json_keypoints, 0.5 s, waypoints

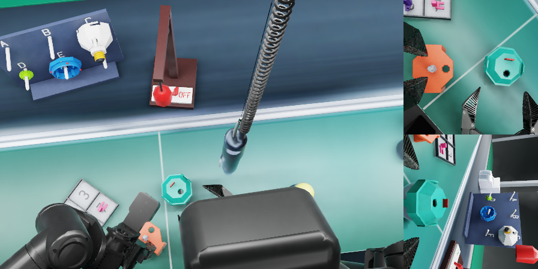R 255 72 56, 71 68 -17, 69 -72 1, 95. L 157 189 103, 17 -13 -98, -64 -77 -1, 33. Camera 69 50 1217, 29 -3 -96, -11 -99 0
{"right": {"points": [169.6, -10.3, 75.8, 215.2, 112.9, 55.0, 294.7, 30.3, 56.0]}, "left": {"points": [136.6, 203.9, 220.5, 139.9, 168.3, 103.0, 173.7, 209.0, 103.5]}}

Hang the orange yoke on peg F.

{"right": {"points": [169.7, -10.4, 75.8, 215.1, 112.9, 55.0, 294.7, 30.5, 56.0]}, "left": {"points": [140.6, 199.1, 191.1, 144.5, 164.7, 73.7, 175.2, 201.1, 73.8]}}
